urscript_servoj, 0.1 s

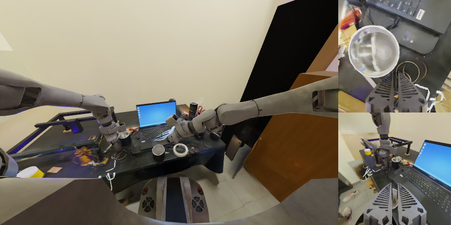R joints 11 -55 -121 -128 80 -16 -6, 197 98 168, 28 73 -62, 94 -35 0, 18. L joints -19 55 136 -84 -58 48 -35, 242 408 14, 0 1 -100, -77 -64 -1, 12. Base. Camera -236 26 613, 86 0 -51, 0 -100 0
servoj([0.1942, -0.9536, -2.1055, -2.2334, 1.3877, -0.2743, -0.0995]) # right
rq_move(218) # right
servoj([-0.3257, 0.9650, 2.3663, -1.4737, -1.0208, 0.8324, -0.6134]) # left
rq_move(230) # left
set_base([0.000, 0.000, 0.0000])

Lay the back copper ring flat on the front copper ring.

rq_move(216) # right
servoj([-0.3198, 0.9546, 2.3643, -1.4620, -1.0247, 0.8326, -0.6195]) # left
rq_move(245) # left
set_base([0.000, 0.000, 0.0001])
